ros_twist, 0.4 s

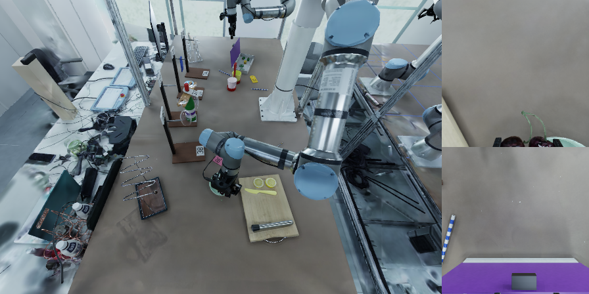R 348 -652 241, -12 3 -99, -29 -96 0, 55. L 380 739 124, 9 19 -98, 91 -41 0, 56. Camera 403 1107 996, 1 -59 -80, -100 -4 2

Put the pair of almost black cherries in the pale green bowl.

right_twist: {linear: {x: 0.000, y: 0.000, z: 0.000}, angular: {x: 0.00, y: 0.00, z: 0.00}}
right_gripper: {position: 0.054}
left_twist: {linear: {x: -0.001, y: 0.000, z: -0.002}, angular: {x: 0.00, y: 0.00, z: 0.00}}
left_gripper: {position: 0.016}
